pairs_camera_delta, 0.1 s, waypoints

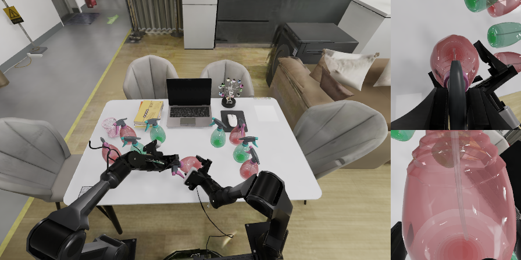R -11 172 862, -48 -43 76, 54 -83 -13, 83. L -91 142 760, 58 18 80, 79 -39 -48, 15. Camera 864, 0 -66 -75

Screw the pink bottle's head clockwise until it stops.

R: position x=-1 y=+2 z=+0 rotation rx=-0.1 ry=-0.5 rz=-1.0 grip=-16 | L: position x=-2 y=+3 z=+0 rotation rx=+5.8 ry=+1.0 rz=+9.1 grip=-15
